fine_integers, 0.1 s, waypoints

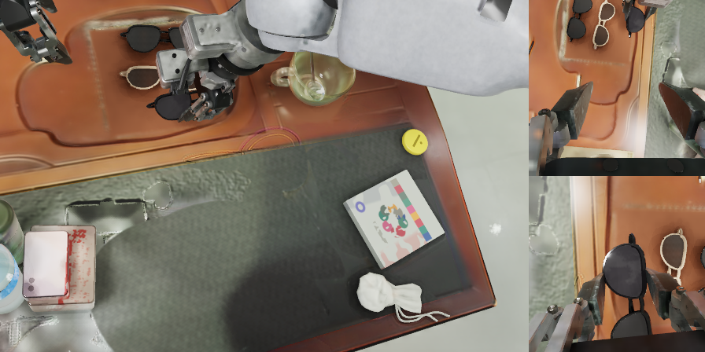R 530 78 82, 5 26 -97, 95 27 12, 42. L 521 235 269, 11 -36 -93, -97 -25 -1, 64. Camera 154 207 857, 31 -29 -91, -10 -96 27
53044,7837,8169,-17928,-24107,-3589,4199,52057,23481,26861,22739,-17637,4572,6367

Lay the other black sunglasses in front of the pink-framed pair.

53997,10782,7276,-19369,-22962,-3789,0,52072,23456,26857,22732,-17665,4558,6444
